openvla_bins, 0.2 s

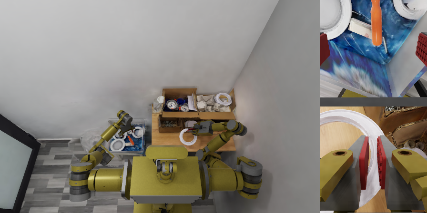R 214 171 1250, -53 19 82, 29 -87 39, 8. L -288 249 1564, 0 56 83, 86 -42 29, 83. Camera 1258, 0 -56 -83

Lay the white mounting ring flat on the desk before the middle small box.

147 154 150 115 122 131 4 128 128 128 128 128 128 254
